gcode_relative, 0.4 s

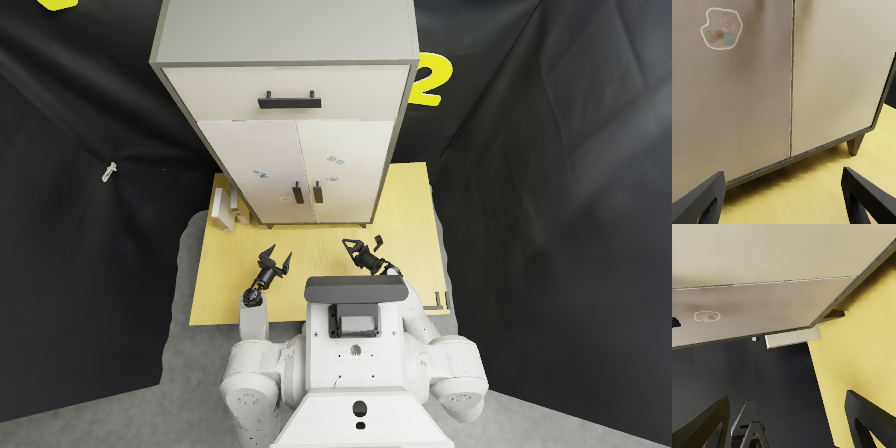R 415 -11 351, 64 70 -32, -22 -23 -95, 70. L 398 244 354, 88 -45 -17, -46 -89 0, 71. Camera 60 31 1607, 33 0 -94, -2 -100 -1

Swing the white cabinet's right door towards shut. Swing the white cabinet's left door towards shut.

M2
